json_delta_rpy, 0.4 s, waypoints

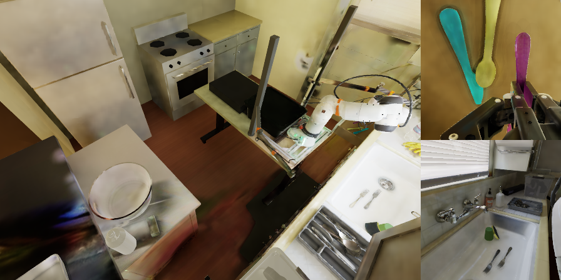R 170 612 79, -1 35 -94, -87 47 18, 11. Camera 283 -1214 1348, -49 39 -78, 63 78 0

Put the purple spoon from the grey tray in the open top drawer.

{"arm": {"position": {"x": -7.4, "y": 4.8, "z": -41.3}, "rotation": {"roll": -7.1, "pitch": -1.0, "yaw": 1.1}, "grip": 0.00}}
